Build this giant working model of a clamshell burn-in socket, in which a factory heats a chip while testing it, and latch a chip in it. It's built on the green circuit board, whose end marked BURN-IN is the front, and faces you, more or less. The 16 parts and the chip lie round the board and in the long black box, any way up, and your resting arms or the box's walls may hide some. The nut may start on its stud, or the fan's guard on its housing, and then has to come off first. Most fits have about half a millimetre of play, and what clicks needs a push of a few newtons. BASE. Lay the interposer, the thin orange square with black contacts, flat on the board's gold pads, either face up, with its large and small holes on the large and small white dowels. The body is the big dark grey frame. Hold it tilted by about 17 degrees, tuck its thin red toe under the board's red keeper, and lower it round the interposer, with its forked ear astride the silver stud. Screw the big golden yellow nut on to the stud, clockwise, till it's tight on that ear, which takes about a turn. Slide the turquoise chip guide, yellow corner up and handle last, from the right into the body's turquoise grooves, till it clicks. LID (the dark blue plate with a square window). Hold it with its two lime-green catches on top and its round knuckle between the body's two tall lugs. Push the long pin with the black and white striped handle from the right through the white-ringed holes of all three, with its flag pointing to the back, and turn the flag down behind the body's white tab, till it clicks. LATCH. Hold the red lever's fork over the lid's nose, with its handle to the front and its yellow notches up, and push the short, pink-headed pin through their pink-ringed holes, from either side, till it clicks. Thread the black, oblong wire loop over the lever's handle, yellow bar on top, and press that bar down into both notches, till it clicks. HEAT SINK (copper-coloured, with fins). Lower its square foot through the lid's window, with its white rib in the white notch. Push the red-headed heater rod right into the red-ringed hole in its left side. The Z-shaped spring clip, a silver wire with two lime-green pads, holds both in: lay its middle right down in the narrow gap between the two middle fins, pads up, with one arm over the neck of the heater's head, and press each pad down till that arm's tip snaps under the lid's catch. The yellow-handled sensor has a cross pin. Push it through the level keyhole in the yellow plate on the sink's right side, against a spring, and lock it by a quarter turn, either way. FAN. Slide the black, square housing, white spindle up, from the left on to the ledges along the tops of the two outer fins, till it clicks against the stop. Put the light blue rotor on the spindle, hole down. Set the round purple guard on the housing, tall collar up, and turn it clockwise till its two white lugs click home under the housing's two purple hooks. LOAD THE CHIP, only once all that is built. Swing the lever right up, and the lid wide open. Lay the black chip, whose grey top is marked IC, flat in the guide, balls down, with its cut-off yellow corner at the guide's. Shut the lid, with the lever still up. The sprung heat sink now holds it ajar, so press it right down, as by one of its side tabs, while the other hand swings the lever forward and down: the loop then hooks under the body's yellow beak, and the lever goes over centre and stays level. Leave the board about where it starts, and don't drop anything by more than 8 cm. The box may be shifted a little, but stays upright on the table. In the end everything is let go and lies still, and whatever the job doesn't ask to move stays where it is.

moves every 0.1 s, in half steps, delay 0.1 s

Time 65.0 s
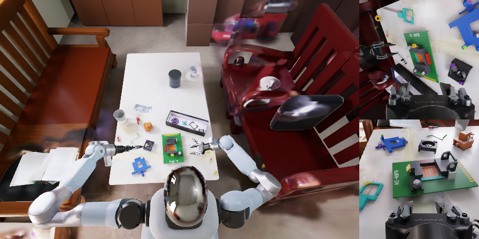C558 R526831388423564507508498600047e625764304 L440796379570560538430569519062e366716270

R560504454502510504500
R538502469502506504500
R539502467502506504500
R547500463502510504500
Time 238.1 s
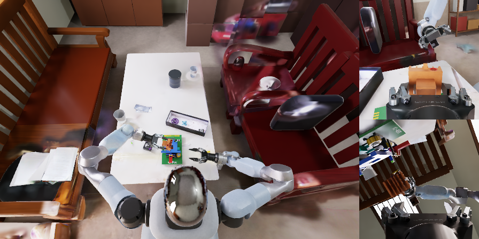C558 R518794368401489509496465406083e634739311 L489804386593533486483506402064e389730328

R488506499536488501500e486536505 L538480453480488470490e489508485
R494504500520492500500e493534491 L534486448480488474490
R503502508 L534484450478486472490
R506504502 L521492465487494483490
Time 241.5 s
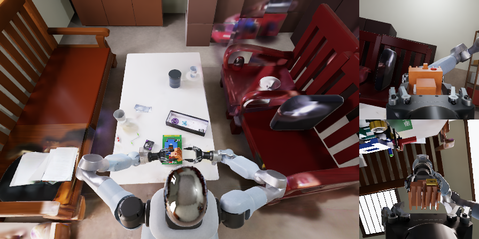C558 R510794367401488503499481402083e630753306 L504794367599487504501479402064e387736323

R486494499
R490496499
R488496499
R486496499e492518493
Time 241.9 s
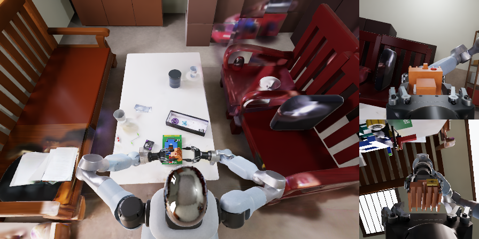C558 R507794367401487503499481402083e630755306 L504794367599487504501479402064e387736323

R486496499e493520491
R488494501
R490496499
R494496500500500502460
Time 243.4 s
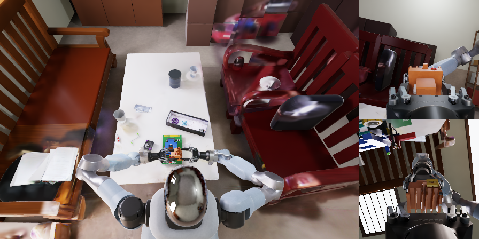C558 R504793367401487503499481402070e628758305 L505794367599487504501478402064e387736323

L500500500500500500513
L500500500500500500505
hold
hold
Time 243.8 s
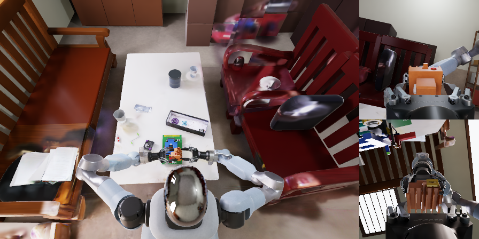C558 R504793367401487503500481402070e628758305 L505794367599487504501478402077e386736323

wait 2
L478502500
L456504499
L433512505500496504500
L427514505499496508500
L423512506499496508500
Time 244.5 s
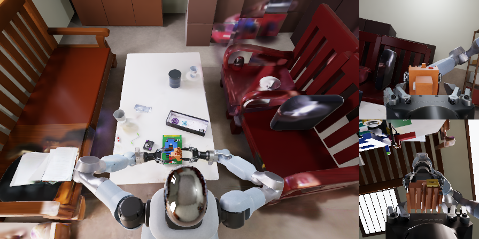C558 R504793367401487503500481402070e628758305 L496794366599488504501479402078e383734319

Re499512490 L451506506500496506500
R493506512503498486490e502500498 L451504510499490516500
R486510521506498472490 L439500511500488526500
R488498523506498478490 L445494512500490520500e473446462
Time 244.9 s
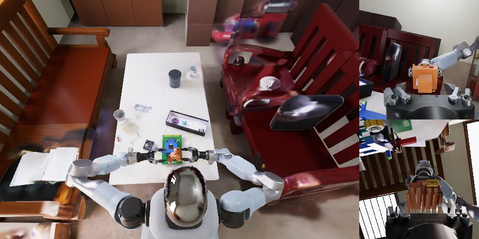C558 R503796370400498502498482402070e629757306 L482796368600501510510479403078e377728311

R486500521506496476490 L451490512500490520500e475450456
R484514525506496468490 L441496512500486528500
R489500519506498478490 L449492512500488520500
R489502519506498478490 L455488511501490518500
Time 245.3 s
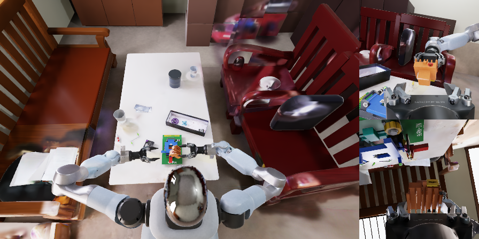C558 R501796374401513501497485401070e629753310 L472796371597515517519481404078e372719301

R484514523506498468490 L441494514500488526500
R486500521506498478490 L451492514501488518500
R485500517506496478490 L455490513500490520500
R486516523504496468490 L441496512500488528500
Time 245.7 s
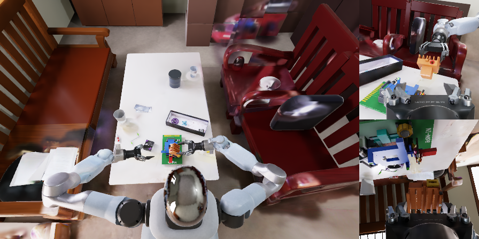C558 R499799378405531500496488401070e628749314 L463796373593530523529484405078e368715289

R484500521505498480490 L453488514503488518500
R486502521506498478490 L457486515503490518500
R486516525504496468490 L441492514500488528500
R482498523507496481490 L455486517503488518500
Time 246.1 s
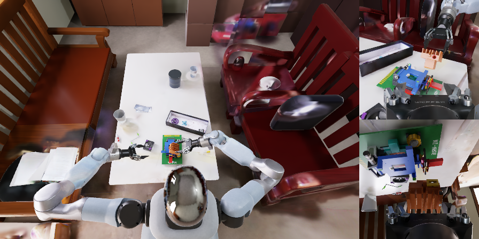C558 R496802382413549500496491400070e625747321 L451796375583547529538490408078e367715277

R486502523506498478490 L457484517505490518500
R490518527505498466490 L439494513500488528500
R484500525506498478490 L455486517503488518500
R490504527506498476490 L487488509504496504500
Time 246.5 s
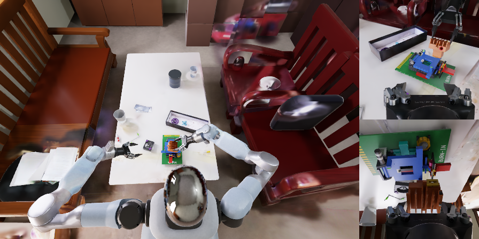C558 R492802386424565500498496400070e618743332 L439795378571560537547498412078e366717267

R492518531507498466490
R477508536509496465490
R483512537507498464490
R490506525504500478490
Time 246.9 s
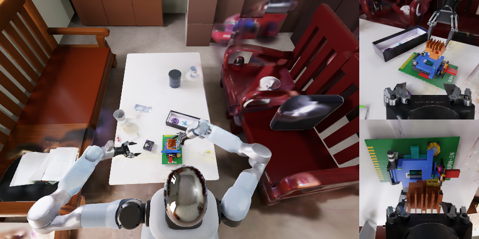C558 R490806391440580501499500400070e610738340 L440794378571560537547499412078e366717266

R497510516503500490490e480468523
R503522512502500494490e489472515
R501520510502500494490
R499516508
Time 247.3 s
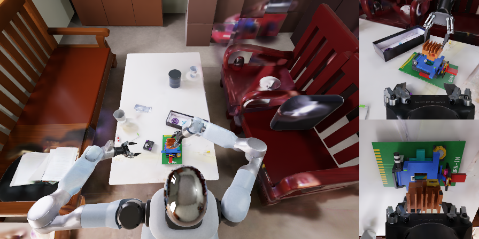C558 R489809394447585502500502400070e605732346 L439794378571560537547499412078e366717266

R497512508500500496490
R499512508e489478511
R500512506e491472511
R501510510502502496490
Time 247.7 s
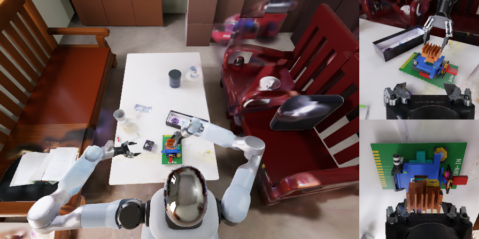C558 R489811394449586502500502400070e603731347 L439794378571560537547499412078e366717266

R500510506
R498504504
R500502504e498490504
Re498490504
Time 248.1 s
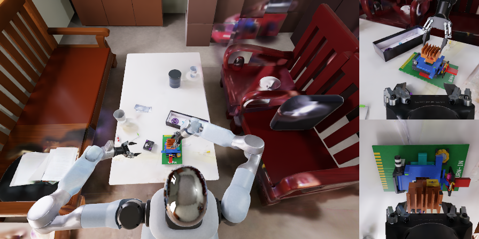C558 R489813394450587502499502400070e602728348 L439794378571560537547499412078e366717266

R500498504
R498498504
R498498504
hold
hold
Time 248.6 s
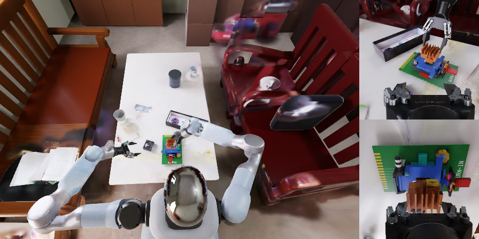C558 R489813395450587503499503400070e601727349 L439794378571560537547499412078e366717266

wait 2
R500504500
R500510500500498500490
R500512500
R500510498e494482506
R502506498e496482506
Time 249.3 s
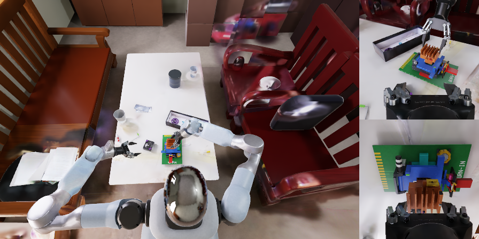C558 R488814395450586502500503400070e601728349 L439794378571560537547499412078e366717266

hold
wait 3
R502504500
R500510500
R500514500
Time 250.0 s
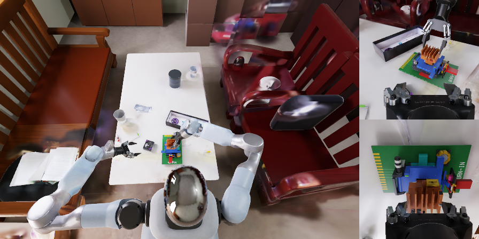C558 R489815395450586502500503400070e601725349 L439794378571560537547499412078e366717266

R500512500e491482507
R500512500e489476507
R500510500
R500512498
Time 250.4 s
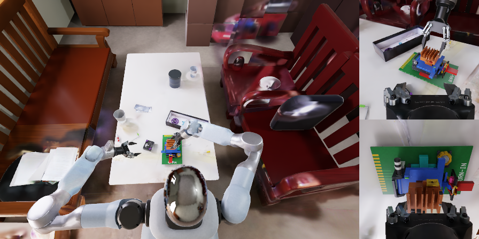C558 R489817395450586502500503400070e600723350 L439794378571560537547499412078e366717266

R500508500
R500512500
R500514500e489486507
R500516498e487482507
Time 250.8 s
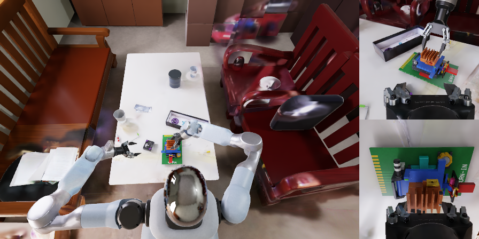C558 R489819395450586502500503400070e599723350 L439794378571560537547499412078e366717266

R500508500
R500508500
R500510500
R500514500
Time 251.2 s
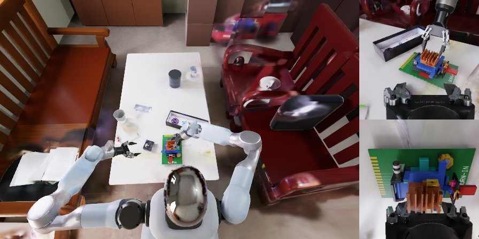C558 R489821395450586502500503400070e598721351 L439794378571560537547499412078e366717266

R500512500e490490505
R500512500e490488505
R500510500
R500506498
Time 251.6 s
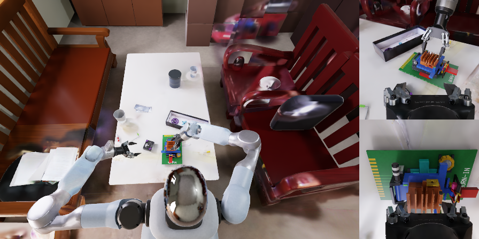C558 R489823395450586502500503400070e597721352 L439794378571560537547499412078e366717266

R500504500
R500504500
R500504500
R500504498
R500504498
R500504500
R500504500
R500502500500500500514
R502500500500500500509
R502500500500500500507
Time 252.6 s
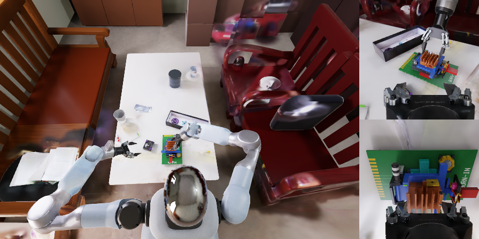C558 R489823395450586502500503400074e597721352 L439794378571560537547499412078e366717266

hold
R506492498
R512482499
R524456498
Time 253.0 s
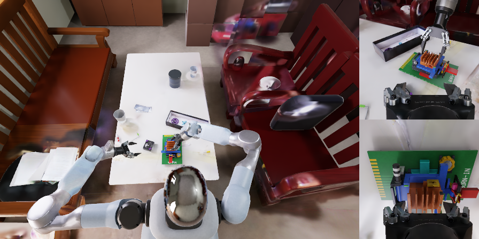C558 R489822396450586503500503400078e598719351 L439794378571560537547499412078e366717266

R534436497e531446484
R522454498e519458489
R506484496
R499502490
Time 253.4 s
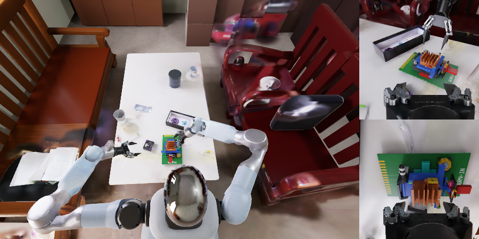C558 R495813396450586503500503400078e602713349 L439794378571560537547499412078e366717266

R498500494
R498500496
R498500496
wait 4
R527490490502506506500 L487510509496488502460
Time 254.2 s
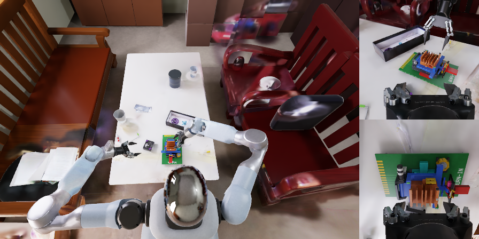C558 R494813395450586502500503400078e603713348 L439794378571560537547499412078e367717266

R554478482503514512500 L475518518494478502460
R562474481503516514500 L475520516492478501460
R552472476503514516500 L475524514490478503479
R556472476503516516500 L473524516492476503491
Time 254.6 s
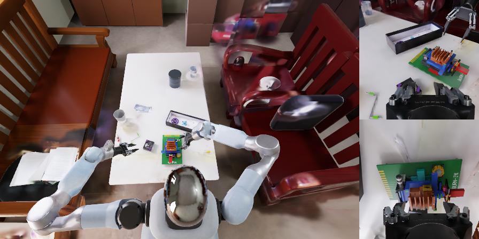C558 R505810393444582509491504401078e616713339 L434798382564563545560496420034e367718265

R558476476503516514500 L475524514492476501500
R556474476503514514500 L475524514492476501500
R558474476503516514500 L475524516492478501500
R558476478503516514500 L477524514492478501500
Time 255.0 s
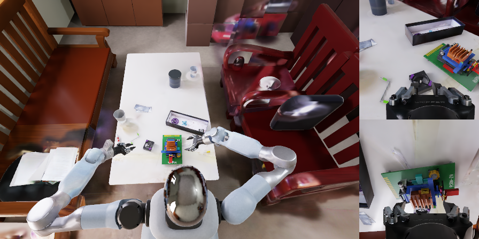C558 R518804389437575518478505403078e630714323 L427802387554566552574493433029e367718265

R556478474503514514500 L475526514492478503500
R560478474503516514500 L475526514490478503500
R560478476503516514500 L477524514490478501500
R560478476503516514500 L475524516492476503500
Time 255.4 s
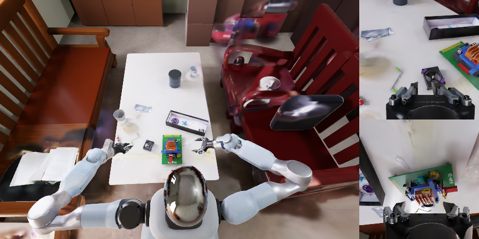C558 R530799384432568527467504406078e640715304 L421807391543570557584491447029e366717267

R562478477503516514500 L473528516492476503500
R562480477503516514500 L479526514492478501500
R535490487502508506500 L469530518490474503500
R508500495 L458536523488468505500
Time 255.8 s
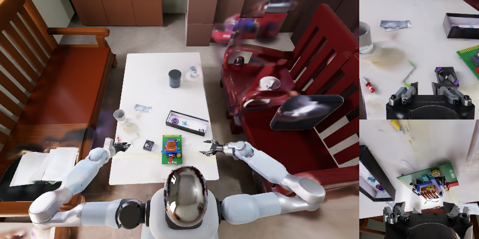C558 R542794380429560537456502410078e645715286 L414811396531574560593490464029e366716271

L458538525488466505500
L458538523488466505500
L458536525488466505500
L458536527488466505500
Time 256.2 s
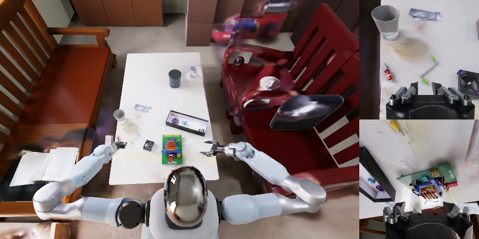C558 R542794380429560536456502410078e645715285 L404818401513580559599491491029e367714281

L456536527488466505500
L454534529488464505500
L473520518494480504500
L479516516496484502500
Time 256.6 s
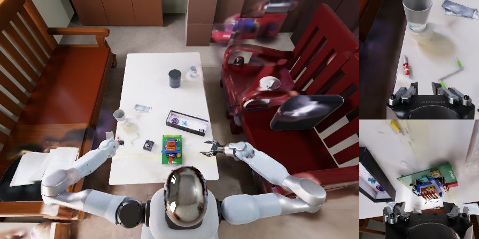C558 R542794380429560536456502410078e645715285 L395825407496585553598494516029e370712295

L473522516492478501500
L474520520492480503500
L485510513496488502500
L485510509498490502500
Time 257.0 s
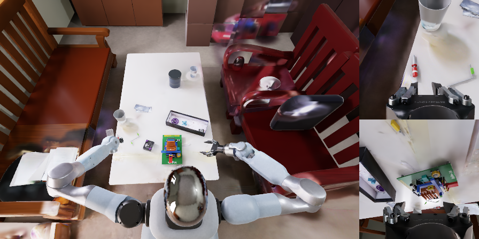C558 R542794380429560536456503410078e645715285 L390828409489587548596496529029e372712301

L485512509498488502500
L489512509496490502500
L491510507496492502500
L491508507498492502500
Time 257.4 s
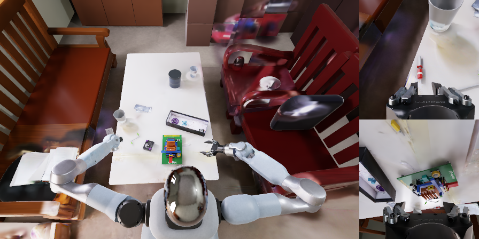C558 R542794380429560536456503410078e645715285 L387831411484588545593498537029e374713305

L494508506498494502500
L494508506498494500500
L494506506498494500500
L494504506498494502500
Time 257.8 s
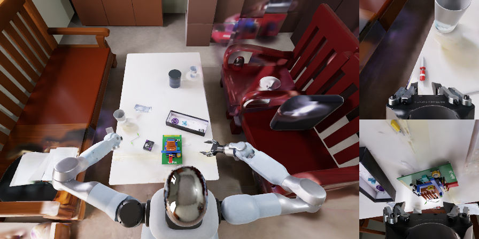C558 R542794380429560536456503410078e645715285 L385832412482588543591499541029e375713308

L500504504
L504502502
hold
hold
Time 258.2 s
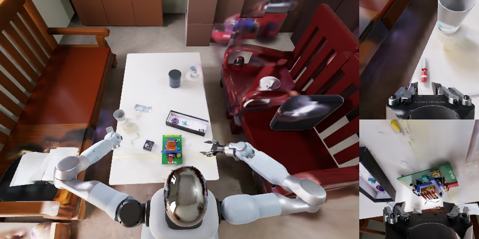C558 R542794380429560536456503410078e645715285 L385832412480588542590500543029e375713310

hold
L497522512498502496500
L490538521496504494500
L483540519
L483532515498500498500
L489528511
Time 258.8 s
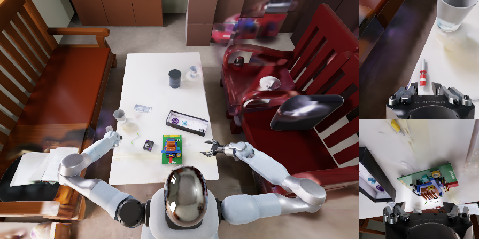C558 R542794380429560536456503410078e645715285 L384839416485590542591497541029e378716314

L489522509498500498500
L494520506
L494514504
L498512504
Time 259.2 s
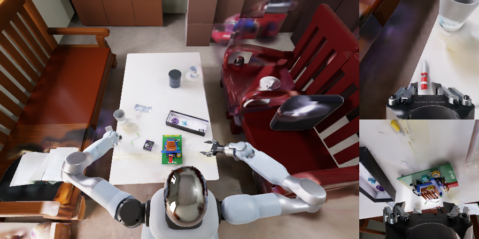C558 R542794380429560536456503410078e645715285 L382842418486590541591496541029e379717316

L500510504
L498512504
L498512504
L498512504
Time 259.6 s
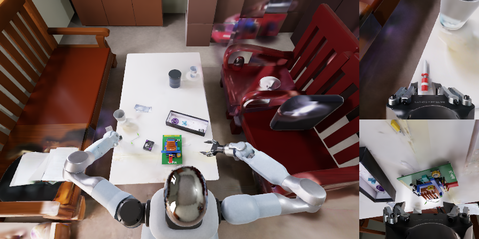C558 R542794380429560536456503410078e645715285 L382845419486590541591496541029e380718318

L500506502498500500472
L500502500498500500472
L500500500500500500482
L500500502500500500488
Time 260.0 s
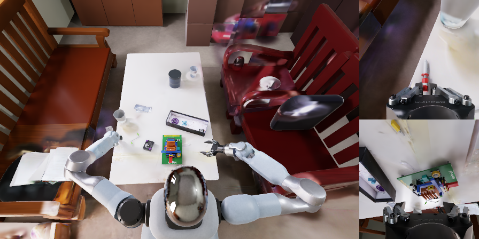C558 R542794380429560536456503410078e645715285 L382846419486590540591496541013e381719319

L500500500500500500488
L500500500500500500488
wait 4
L502464500
L504428498500502500490
L528428498502518498490
L553452492504534498490
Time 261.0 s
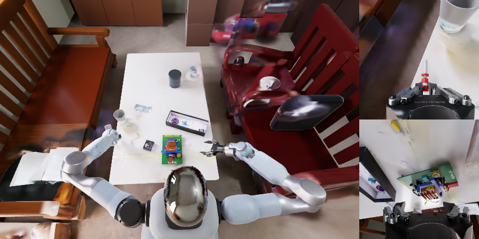C558 R542794380429560536456503410078e645715285 L382838419487591540592497538013e379716316

L564478481502538498490
L564488479502538500490
L564490481502540500490
L562490479500540498490
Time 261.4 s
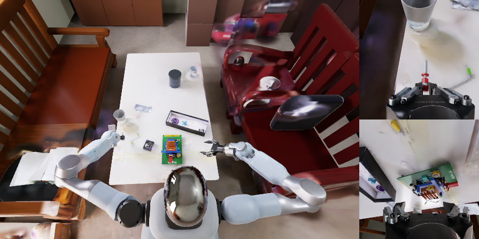C558 R542794380429560536456503410078e645715285 L395833416499590544599496511013e376712310

L560490478502538498490
L560490480502538500490
L562492479502540500490e502480500
L560490480502540500490
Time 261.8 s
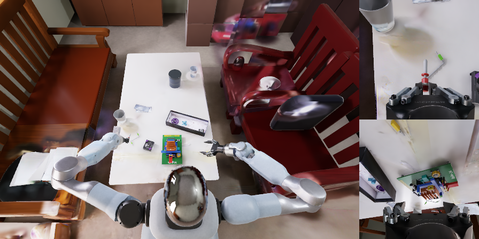C558 R542794380429560536456503410078e645715285 L410831411514589544598495478013e375710308

L560490478502538500490
L560490480502538500490
L562490481502540500490
L561490483502540500490
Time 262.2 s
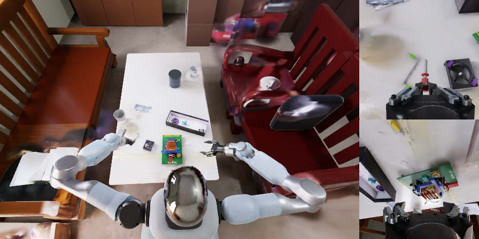C558 R542794380429560536456503410078e645715285 L421829407524588540589496454013e375707308

L561490483502538498490
L560490480502538498490
L558490480502540500490e518478525
L559490482502540500490e520478530
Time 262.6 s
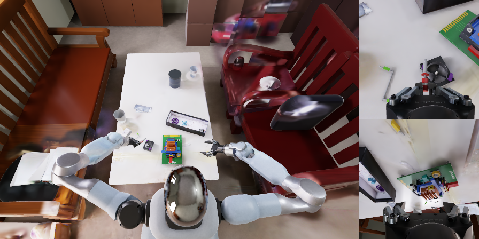C558 R542794380429560536456503410078e645715285 L434827403536587533572496431013e377705312

L558490482502540502490
L554492482502538502490
L555490484502538500490
L555490484504538500490
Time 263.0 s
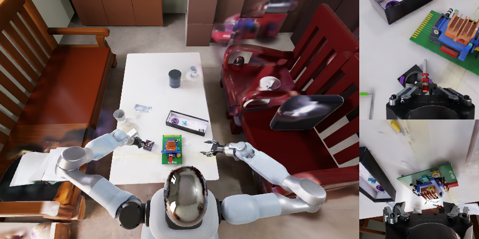C558 R542794380429560536456503410078e645715285 L447826398544587522549497413013e382702318

L555490484504538500490
L558490482502540500490
L531494494502524500490
L526496496502518500490
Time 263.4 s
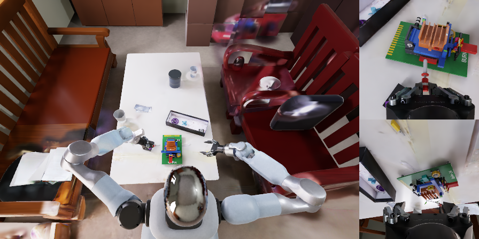C558 R542794380429560536456503410078e645715285 L459824394549587511524499403013e387700324

L531498490502522500490
L537496489502524500490
L518498495500514502490
L508508499500508502490
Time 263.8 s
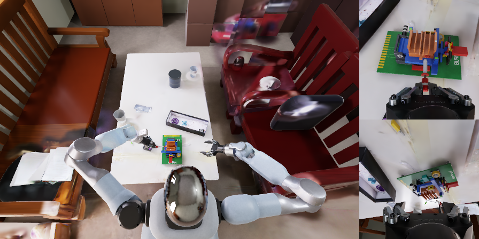C558 R542794380429560536456503410078e645715285 L465823391550587504508499400013e390699328

L506516500e503516508
L506520498500504500490e503518508
L506516500
L504512502500504500490
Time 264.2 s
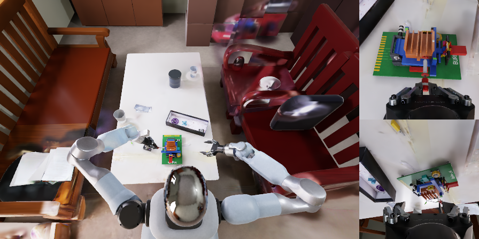C558 R542794380429560536456503410078e645715285 L466826391550587502506499400013e391701330

L504510500
L504512500502504500490
L504514500
L502508500
